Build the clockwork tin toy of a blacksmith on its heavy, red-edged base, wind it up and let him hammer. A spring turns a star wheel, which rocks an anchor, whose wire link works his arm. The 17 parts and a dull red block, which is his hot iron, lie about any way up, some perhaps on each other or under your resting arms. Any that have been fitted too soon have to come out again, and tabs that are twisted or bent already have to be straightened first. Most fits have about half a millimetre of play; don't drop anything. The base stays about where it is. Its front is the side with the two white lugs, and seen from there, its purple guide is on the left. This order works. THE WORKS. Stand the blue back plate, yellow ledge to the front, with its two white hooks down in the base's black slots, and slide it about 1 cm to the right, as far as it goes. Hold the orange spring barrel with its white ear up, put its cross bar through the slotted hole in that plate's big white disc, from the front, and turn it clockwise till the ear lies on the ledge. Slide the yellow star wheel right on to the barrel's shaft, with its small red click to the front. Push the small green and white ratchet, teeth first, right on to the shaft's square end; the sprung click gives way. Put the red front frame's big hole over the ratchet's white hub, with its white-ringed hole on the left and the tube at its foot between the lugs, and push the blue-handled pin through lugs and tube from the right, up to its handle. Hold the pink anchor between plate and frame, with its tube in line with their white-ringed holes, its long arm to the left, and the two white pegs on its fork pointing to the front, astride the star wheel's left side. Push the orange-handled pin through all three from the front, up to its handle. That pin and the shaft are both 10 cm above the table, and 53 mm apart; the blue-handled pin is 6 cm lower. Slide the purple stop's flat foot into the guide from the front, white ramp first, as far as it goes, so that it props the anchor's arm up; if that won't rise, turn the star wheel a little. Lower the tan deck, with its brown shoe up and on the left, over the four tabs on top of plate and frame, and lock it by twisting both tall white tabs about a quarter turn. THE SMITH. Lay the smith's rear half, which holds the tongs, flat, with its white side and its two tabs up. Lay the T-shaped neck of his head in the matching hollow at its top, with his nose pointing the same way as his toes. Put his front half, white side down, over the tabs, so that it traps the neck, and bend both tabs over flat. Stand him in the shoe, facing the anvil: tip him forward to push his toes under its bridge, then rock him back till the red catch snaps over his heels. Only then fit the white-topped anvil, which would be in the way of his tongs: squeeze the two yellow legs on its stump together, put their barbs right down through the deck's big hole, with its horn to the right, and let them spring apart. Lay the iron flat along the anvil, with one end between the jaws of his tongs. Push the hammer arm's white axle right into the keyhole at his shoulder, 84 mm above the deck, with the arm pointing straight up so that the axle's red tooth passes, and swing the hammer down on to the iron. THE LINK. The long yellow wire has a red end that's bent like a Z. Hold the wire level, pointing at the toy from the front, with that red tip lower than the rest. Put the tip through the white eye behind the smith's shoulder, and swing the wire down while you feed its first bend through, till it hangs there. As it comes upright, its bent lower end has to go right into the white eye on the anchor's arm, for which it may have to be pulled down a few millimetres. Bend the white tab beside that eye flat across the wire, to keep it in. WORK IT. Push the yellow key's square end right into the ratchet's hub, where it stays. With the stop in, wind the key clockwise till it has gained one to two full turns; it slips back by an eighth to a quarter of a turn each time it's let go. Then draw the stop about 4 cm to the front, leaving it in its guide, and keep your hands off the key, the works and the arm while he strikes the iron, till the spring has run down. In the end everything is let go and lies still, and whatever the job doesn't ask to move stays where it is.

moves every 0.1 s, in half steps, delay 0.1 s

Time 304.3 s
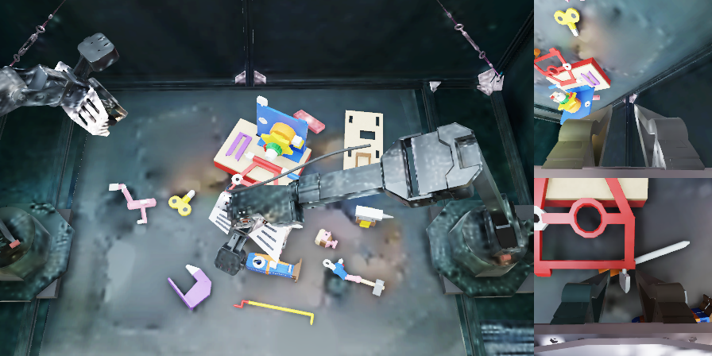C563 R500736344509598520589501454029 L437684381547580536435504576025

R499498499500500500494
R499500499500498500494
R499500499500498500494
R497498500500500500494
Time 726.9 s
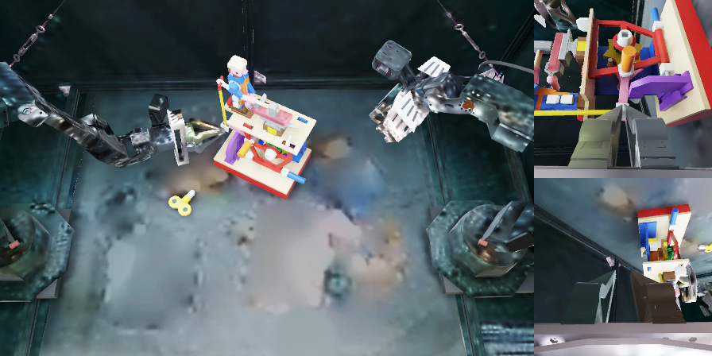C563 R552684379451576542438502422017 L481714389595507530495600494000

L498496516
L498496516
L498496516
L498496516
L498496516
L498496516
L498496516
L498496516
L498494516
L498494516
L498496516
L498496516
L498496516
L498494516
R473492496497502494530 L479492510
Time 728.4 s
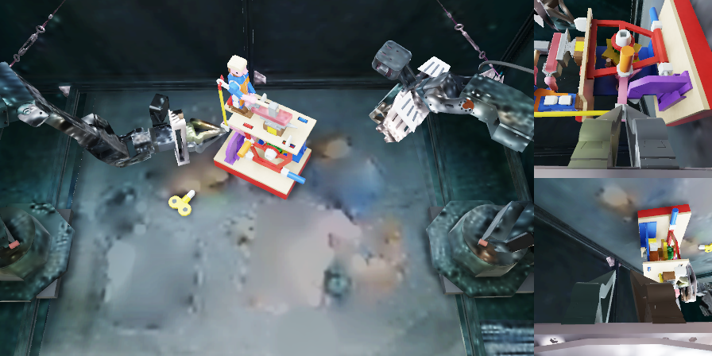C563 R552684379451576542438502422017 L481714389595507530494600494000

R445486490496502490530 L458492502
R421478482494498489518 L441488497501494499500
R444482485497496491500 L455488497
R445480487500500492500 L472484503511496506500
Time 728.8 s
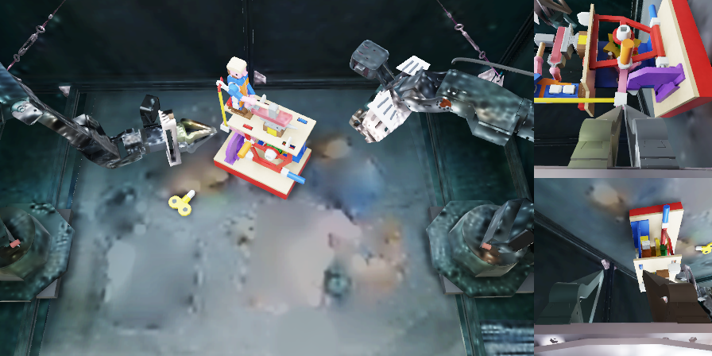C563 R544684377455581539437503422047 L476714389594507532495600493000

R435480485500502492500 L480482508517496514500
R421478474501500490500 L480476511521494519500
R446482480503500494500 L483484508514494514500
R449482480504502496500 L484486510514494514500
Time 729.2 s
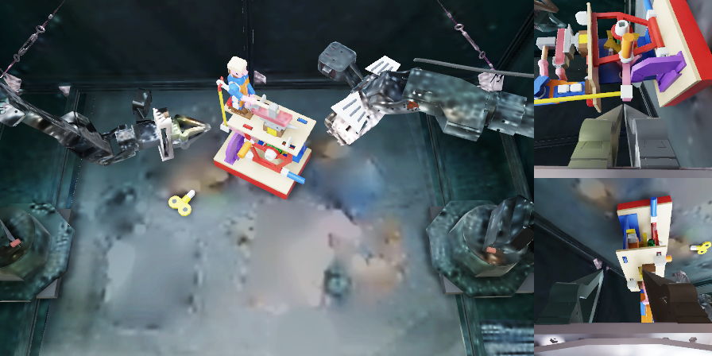C563 R533682374461584539436506423047 L473711390593511534488599502000

R439482478504506496500 L483486514517494517500
R425480467506504494500 L482480513520494520500
R446480474506502497500 L486486508513496513500
R451482473507504499500 L483486508513496513500
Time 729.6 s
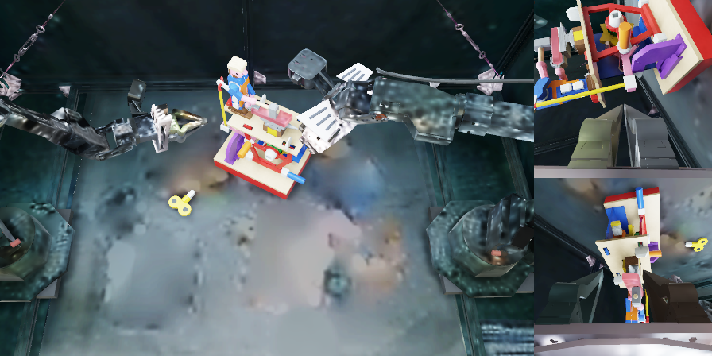C563 R522681370466585541434509425047 L472708392591516538478597511000

R445482470508506500500 L482484510517494517500
R432480457510506501500 L477480514518494521500
R454482467507502501500 L483486508511496514500
R455482466508504503500 L482486507513496516500
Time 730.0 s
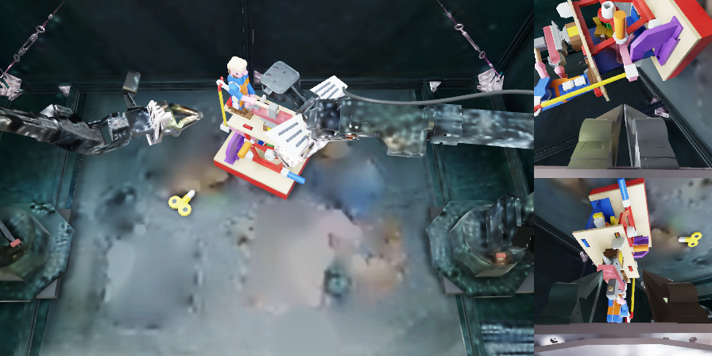C563 R513680364468584545432513428047 L470705394588521542469593519000

R449482466511508506500 L477482508515494519500
R438482451514508506500 L473478510518494521500
R456482461510504504500 L480484506513496516500
R455486466511506509500 L479486501511498517500
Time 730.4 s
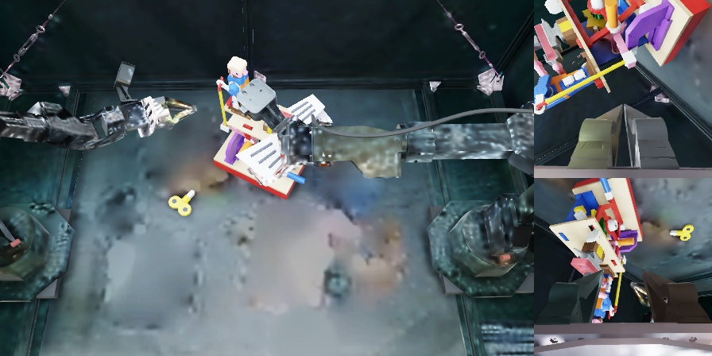C563 R504680357470581550429516432047 L467702395585526546459587526000

R447490468515512513500 L475484500514498520500
R438492460517512514500 L470478501517498523500
R434506470521508519500 L465478498515498527500
R434514490525510523500 L459476495518498530500
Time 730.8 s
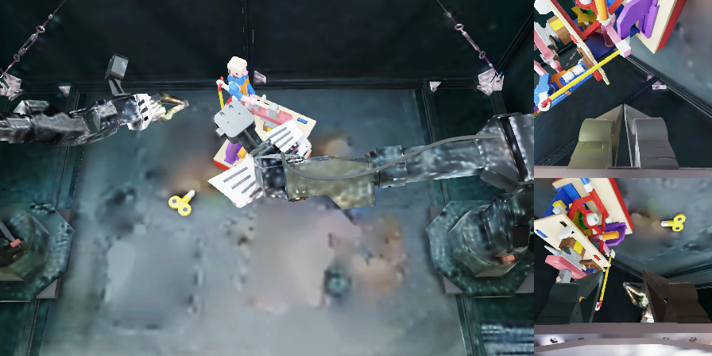C563 R494683351469575559423517438047 L463699396580532550448579533000

R446512502521508521500 L465482495514498526500
R449516514521502521500 L465484490513500524500
R449522519521500524500 L462484487511502526500
R448532521521498524500 L459484484510502527500
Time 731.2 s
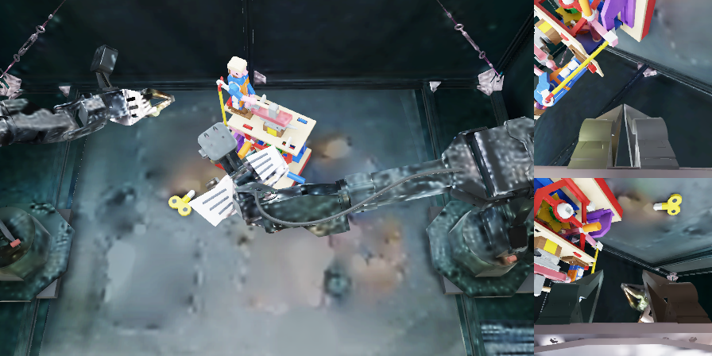C563 R484689352464564568419515444047 L456694395574539554437567539000

R455544517520494520500 L456486481511504528500
R457548514518490519500 L453486478510504530500
R457552514515490519500 L452488477510506530500
R473528510511492511500 L469496483507506521500
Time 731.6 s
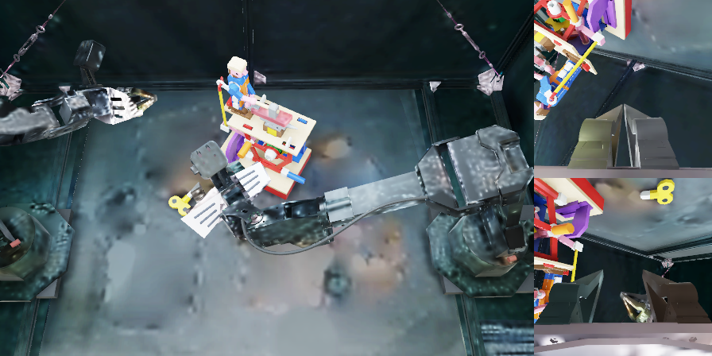C563 R475699353455552572419510442047 L449690392568547556427553544000

R477530505508490509500 L469498480503508520500
R476540504507488510500 L461500474500508523500
R473558504506486511500 L451494470501506524500
R484532507506490509500 L466496480498502516500
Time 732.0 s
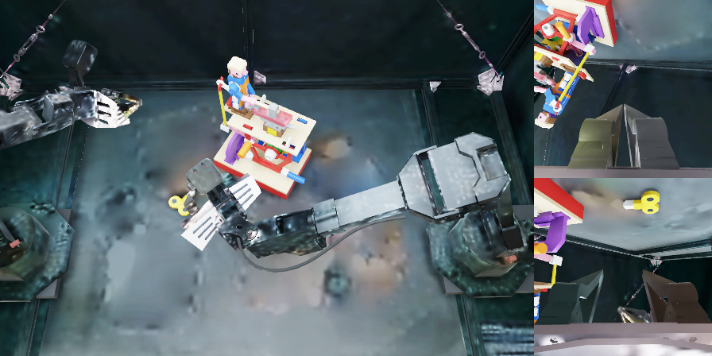C563 R470709352446547570423507436047 L443688388564553555424541550000

R490534504503490506500 L462500478501506518500
R490542501501486504500 L456500470503510523500
R489560497500484503500 L448496464503510525500
R493534504500490503500 L462504478501506518500
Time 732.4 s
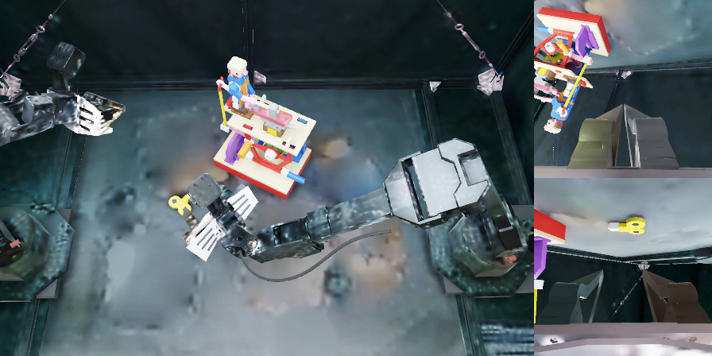C563 R467720350439546565429504430047 L436685382561559553422531555000

R496536501499490501500 L463506474500508520500
R499544496497488503500 L456504467501512521500
R500560492496486501500 L448504459500514525500
R500536497499490499500 L465506473498508518500
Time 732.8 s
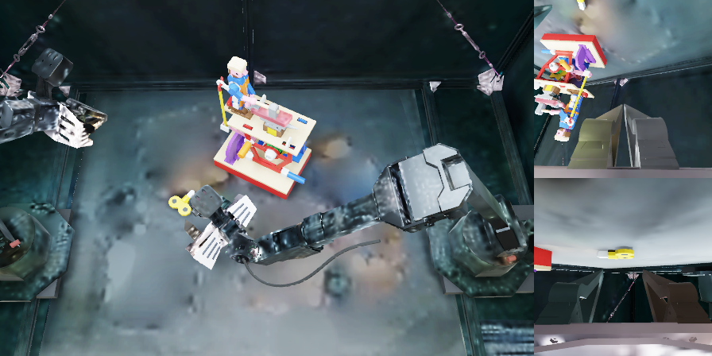C563 R465731348434548558434502424047 L429684376558565550424521561000

R501506507 L463508469498510518500
R501486510 L459506464500514520500
R503480514 L458506460500516520500
R501480513 L469506471497510514500
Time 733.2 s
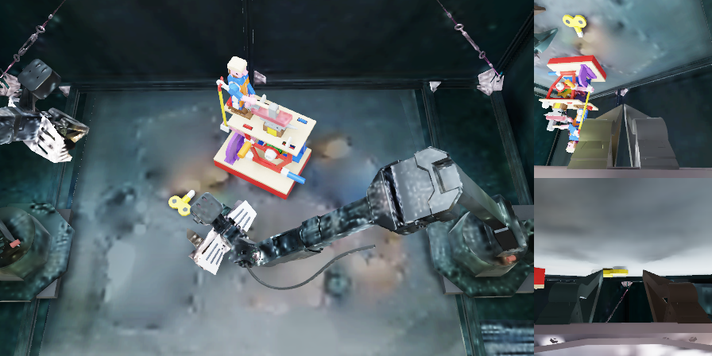C563 R465736346433550555437502422047 L422685369555570546428512568000

R503480511 L475506477497506511500
R501480510 L478506480499506510500
R500482508 L480506483499508510500
R499482504 L483508486499508510500
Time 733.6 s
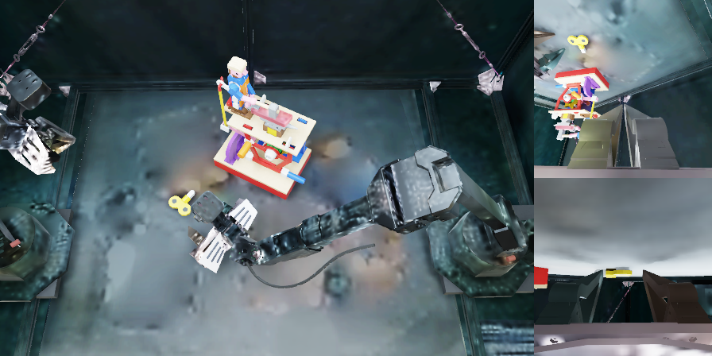C563 R466736348433550556437503422047 L417685364553573543431508572000

R499486501 L486508489497504508500
R499492499 L489506491499502507500
R499496499 L490506490497504508500
L490506490497504508500
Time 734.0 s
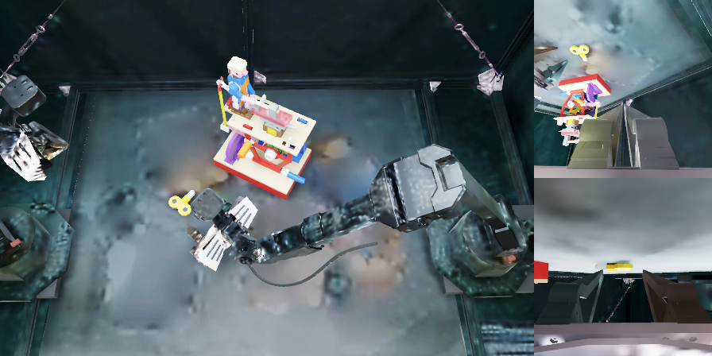C563 R466734348433549556437502423047 L414685362552575541433505574000

L492506491497504506500
L497502497
hold
L500504503
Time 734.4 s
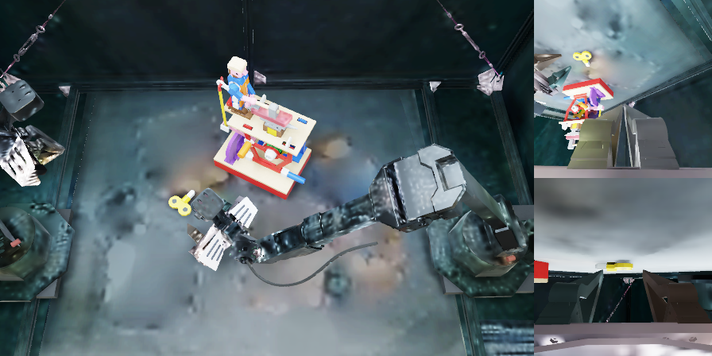C563 R466734348433549556437502423047 L413685360552576540436504576000

L500504503
L501504504
L501504504
L501504504
hold
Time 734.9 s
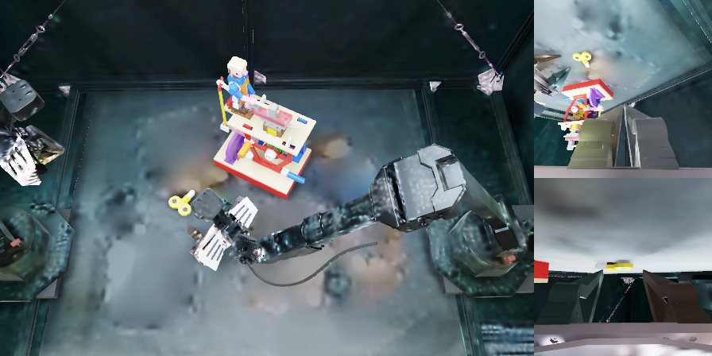C563 R466734348433549556437502423047 L413686360551577539435504576000

hold
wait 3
R489506508
R480514514
R476518518500500503500
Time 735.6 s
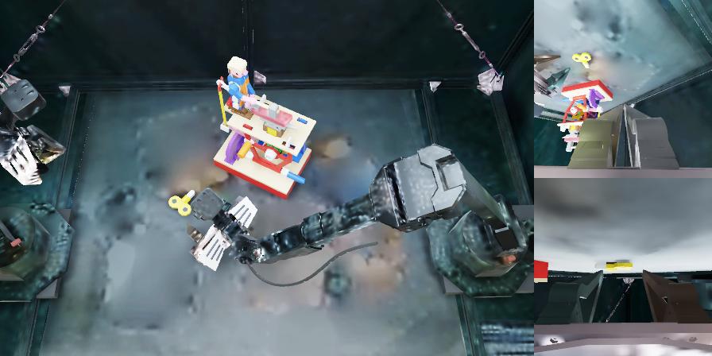C563 R465734348433548556437502422047 L413686360551577539435504576000

R480524522
R483524520
R484522518
R484522515
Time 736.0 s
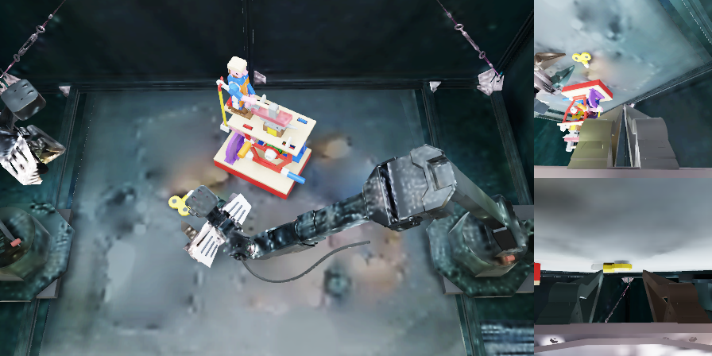C563 R462735350432547556437501422047 L413686360551577539435504576000

R486524517
R487522518
R487520515
R493518513
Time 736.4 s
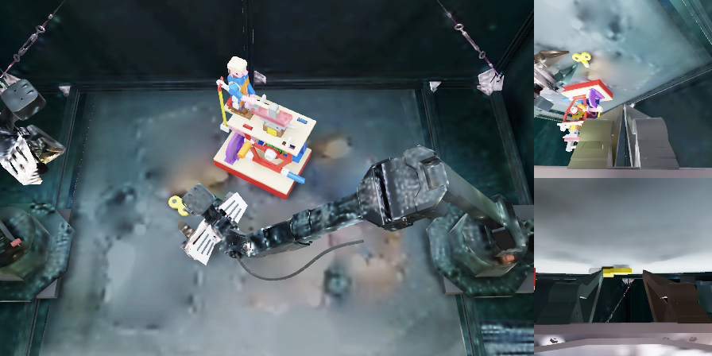C563 R460737352432547556437501422047 L413686360551577539435504576000

R494516508
R496514507
R497514508
R499516507
R499516507
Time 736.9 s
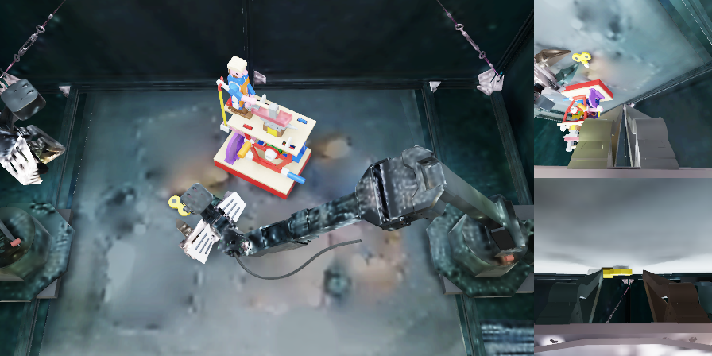C563 R459737352432547556437501422047 L413686360551577539435504576000

R497510506
R499506504
R500506503
R503504503
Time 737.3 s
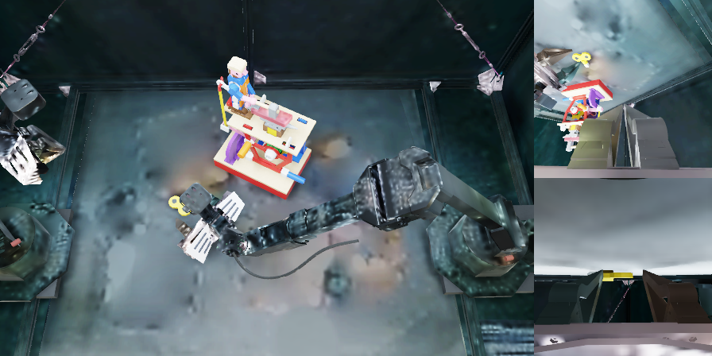C563 R459738353432547556437501422047 L413686360551577539435504576000

R503506500
R501506501
R504506501
R503504500
R504504501
R503504500
R501504501
R501504501
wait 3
R501502501501500499460
R501502501500502500460
R503504500499500499467
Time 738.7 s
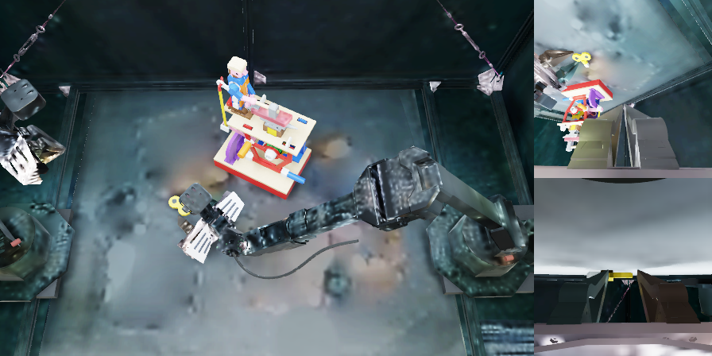C563 R459738353432547556437501422030 L413686360551577539435504576000

R503502500499500499475
R503502500500500500475
R501502501500500500475
hold
R503504500
R503502500
R503502500
hold
R501480501 L528502509494496489520
R503460500 L556506517490490479520
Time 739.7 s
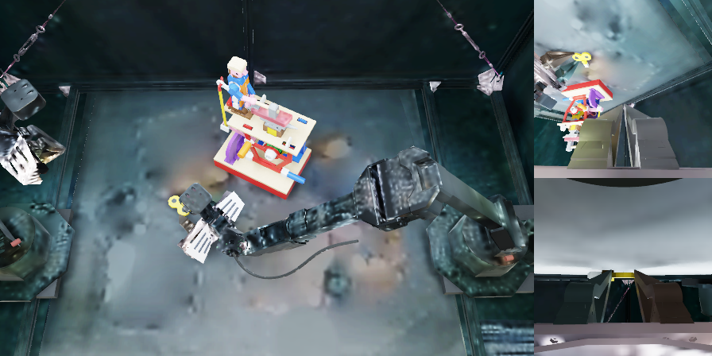C563 R459738353432547556437501422026 L414686361551577539435505576002

R500456500 L555506516490490479514
R503430509499506501490 L559512512489492480500
R506404517497510503490 L564514513487490476500
R503402514499510507490 L554514509489492480500
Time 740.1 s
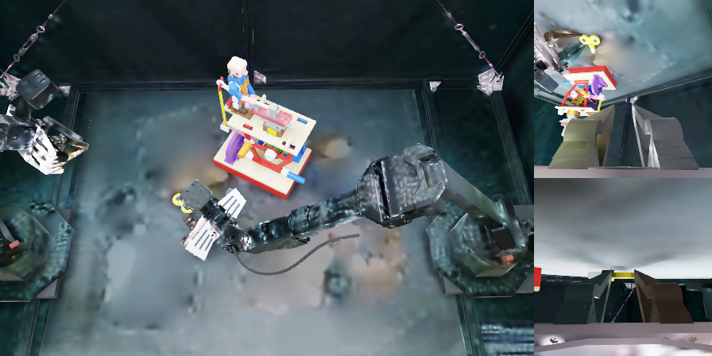C563 R461736355436551557435504424026 L424686364558572538431519570019

R510404524496514507490 L549514507487492479500
R521408533493520504490 L552516507486490477500
R522412534493520504490 L549516507487490479500
R528410537490522504490 L551516503486490477500
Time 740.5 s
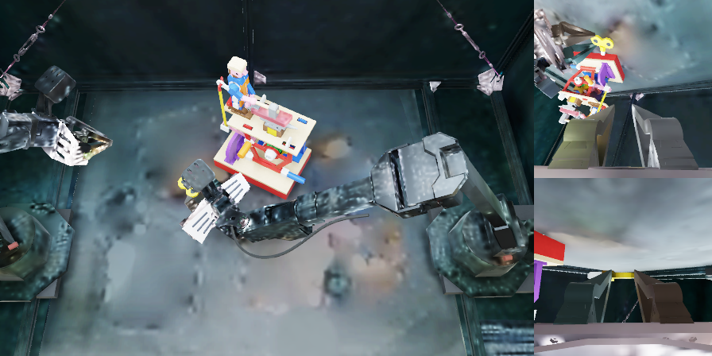C563 R465727360443554562428503431026 L433687367565566537430533563019

R535410533487522501490 L554518503485488476500
R528418523489518503490 L544516502486492480500
R532418519484518501490 L544516502487492479500
R541416516480518497490 L548520503483488474500
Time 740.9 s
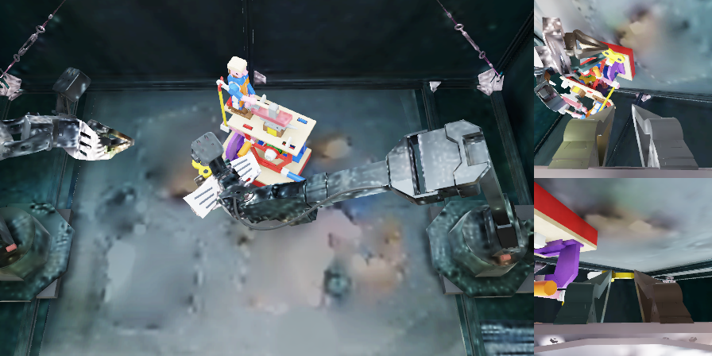C563 R472719367454561565419502441026 L442690368571561536431548554019

R527424510484514501490 L537514497486490480500
R504438504493506507490 L537516497486490480500
R489450494499500510490 L541518499483488474500
R485452490501498510490 L547524499479484470500
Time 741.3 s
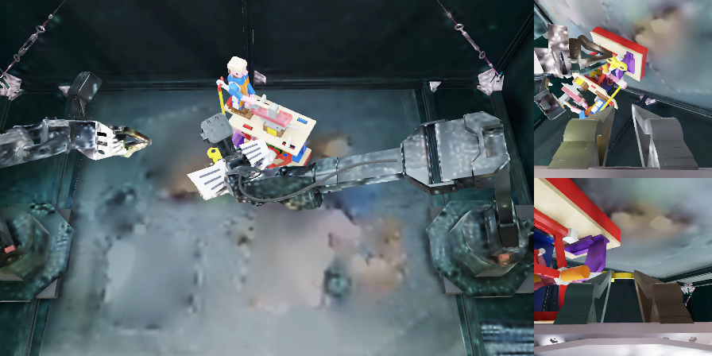C563 R479715370463568563415502448026 L449692369576554536435562543019

R483452491503496511490 L544524499478484469500
R480452491503496511490 L540524497478484469500
R485460490503496509490 L535524496480486469500
R489476491500498506490 L533524493485490470500
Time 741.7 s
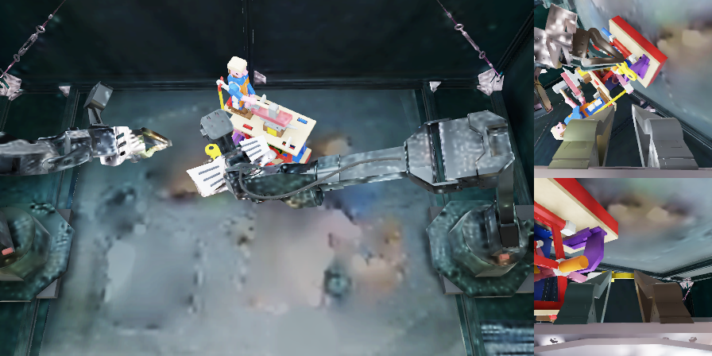C563 R478711370461567564414500448026 L457697370580546539443579523019

R494490494 L530524490485488470500
R497496494 L523522489482486470500
R499498496 L518520490480486469500
L511520489480486466500
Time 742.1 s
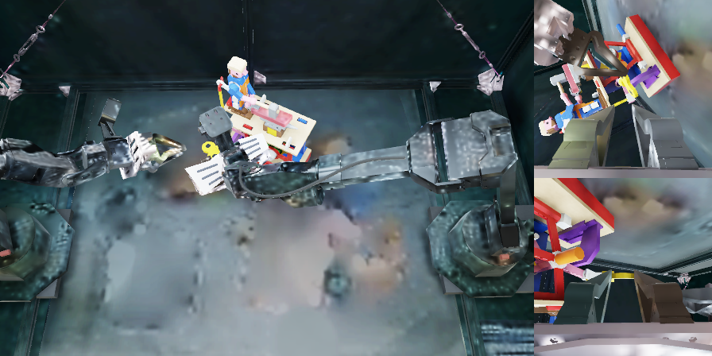C563 R477709370460566564415498448026 L463702370583536542457590508019

L509520489482486465500
L503518486483486466500
L499514484483488466500
L490512482485490465500
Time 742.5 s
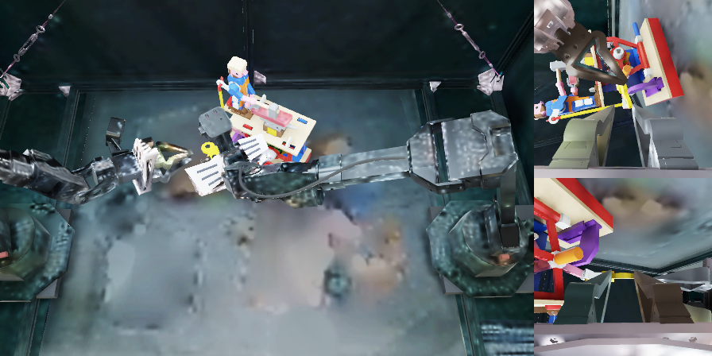C563 R477709369459566563415498447026 L466707369585524547476597492019

L486510480485490462500
L480506474486494460500
L476502473488496462500
L487496484493498473500
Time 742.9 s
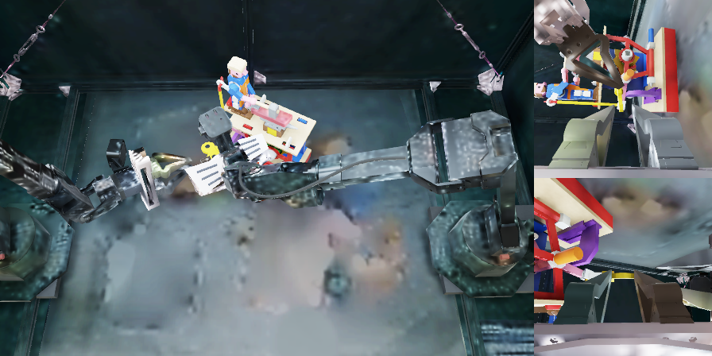C563 R477709369459566563415498447026 L465710367586510550500598480019

L499492496499500484500
L506492503500500492500
L510486507500500492500
L510486510500500494500
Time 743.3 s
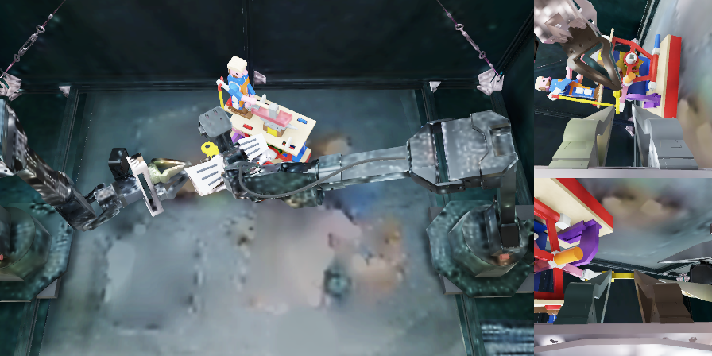C563 R477709369459566563415498447026 L465711366586505550508597478019

L508486511500498494500
L508488511500498494500
L504488507500500494500
L500486506
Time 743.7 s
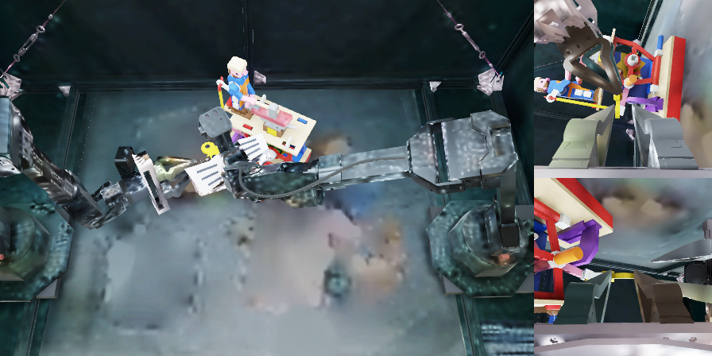C563 R477709369459566563415498447026 L468711367586503550510597477019

L494486503
L494486503
L494486503
L494484503
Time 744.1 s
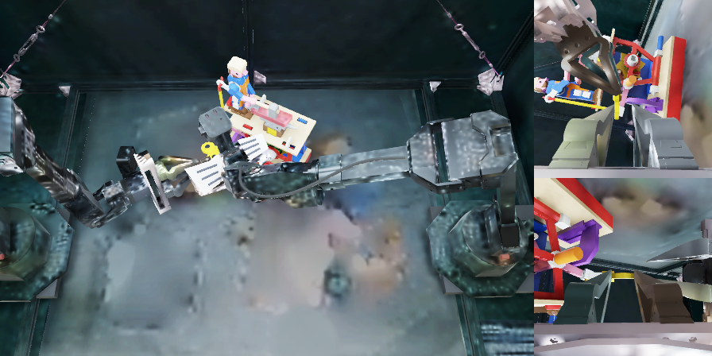C563 R477709369459566563415498447026 L468712367587503550510597477019

L494484503
L494488500
L496494499
L496500499
